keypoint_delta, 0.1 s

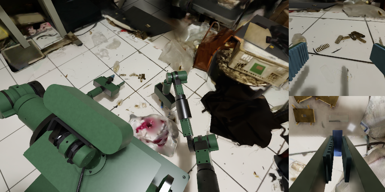R 124 917 495, 1 100 -1, 58 -2 -82, 11. L -179 882 678, 53 39 76, 81 2 -58, 86. Camera 974, 0 85 53, 100 0 0

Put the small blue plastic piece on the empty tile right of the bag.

R500500500502499496497499504 L500500500
